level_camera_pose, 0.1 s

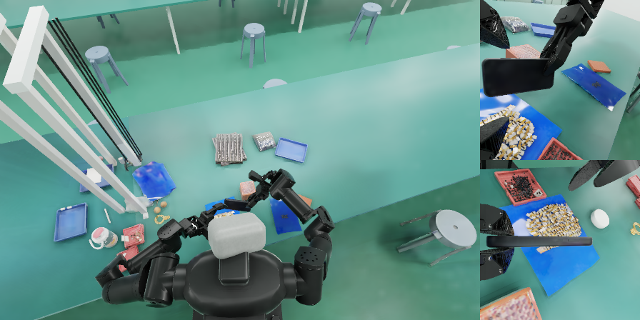R 41 1281 516, -58 77 -26, 7 37 93, 15. L -74 1234 448, 69 56 46, -22 77 -60, 92. Camera 1375, 0 84 54, 100 0 0
R510820379442577474507537593015 L482808362569556546478577440092

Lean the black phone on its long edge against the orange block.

R518823384445581478498525597000
